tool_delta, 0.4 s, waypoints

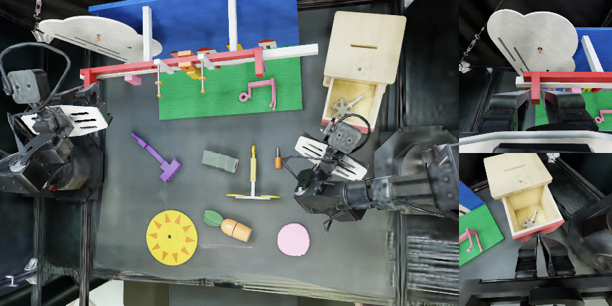R 80 788 85, 37 65 66, 87 0 -49, 0. L -409 554 156, -3 63 77, 100 0 4, 12. Camera 875, -23 97 5, 97 23 0

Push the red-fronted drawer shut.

R530487537500500499500 L499500499500499500488
